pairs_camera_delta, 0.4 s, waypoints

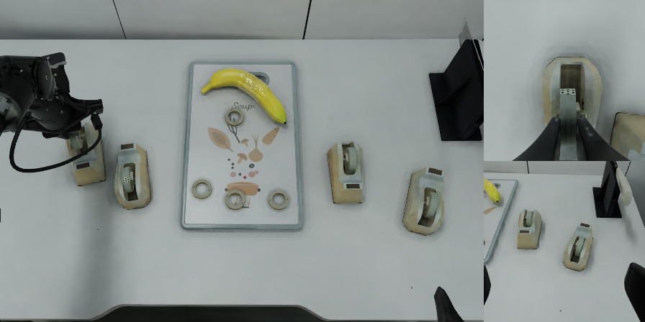R 300 168 603, -4 -60 80, 100 -5 0, 99. L -307 -55 879, -3 28 96, 97 -24 10, 11. Camera 875, 0 -41 -91

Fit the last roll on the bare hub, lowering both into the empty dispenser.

R: position x=+0 y=+0 z=+0 rotation rx=+0.0 ry=+0.1 rz=+0.0 grip=+1 | L: position x=+0 y=+8 z=+20 rotation rx=+0.0 ry=+0.1 rz=+0.4 grip=-11
